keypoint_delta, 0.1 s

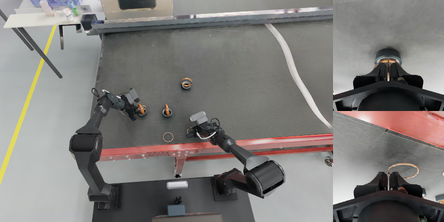R 142 899 391, -24 82 52, -91 0 -41, 2. L -186 884 496, 46 86 24, -46 0 89, 2. Camera 936, -2 87 48, 100 2 0

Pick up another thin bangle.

R500495500496498500504498504 L500500500503500496499500504
